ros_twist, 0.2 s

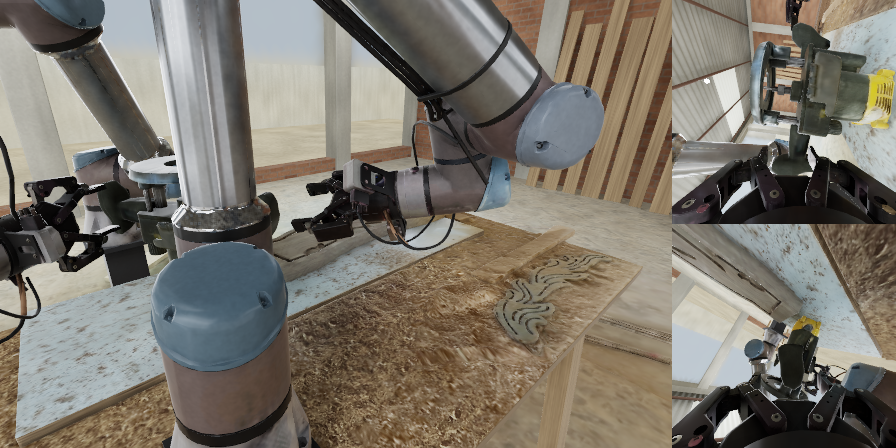R 220 -175 209, -53 82 -21, -73 -57 -38, 88. L -41 27 211, 81 58 1, 8 -9 -99, 66. Camera -92 -663 399, 58 73 -36, 78 -63 -1

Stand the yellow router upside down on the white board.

right_twist: {linear: {x: -0.001, y: -0.002, z: -0.001}, angular: {x: 0.00, y: 0.00, z: 0.00}}
right_gripper: {position: 0.088}
left_twist: {linear: {x: 0.002, y: 0.000, z: 0.000}, angular: {x: 0.00, y: 0.00, z: 0.00}}
left_gripper: {position: 0.066}
